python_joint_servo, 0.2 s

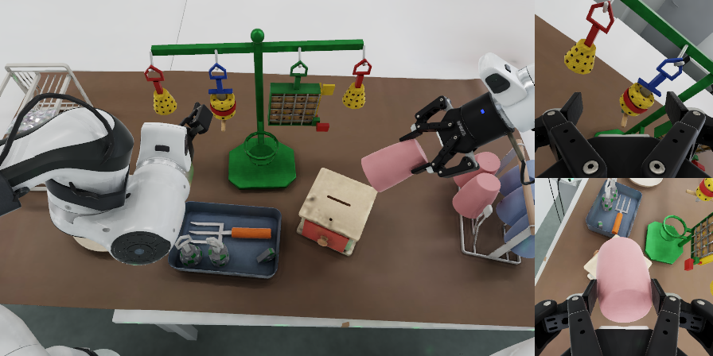R joints 31 -38 -24 -138 24 110 -103, 379 -258 311, 1 62 -79, 96 22 19, 64. L joints -44 -36 1 -152 93 141 -144, 459 186 311, 94 5 -34, 25 -81 54, 87. Camera -14 -2 856, 52 2 -85, 3 -100 0
right.servo_j([0.538, -0.659, -0.425, -2.412, 0.420, 1.922, -1.791])
right.gripper.move(0.064)
left.servo_j([-0.763, -0.627, 0.021, -2.655, 1.618, 2.463, -2.509])
left.gripper.move(0.087)

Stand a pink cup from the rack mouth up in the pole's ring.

right.servo_j([0.604, -0.671, -0.439, -2.470, 0.588, 2.032, -1.806])
right.gripper.move(0.024)
left.servo_j([-0.813, -0.687, 0.081, -2.652, 1.427, 2.540, -2.430])
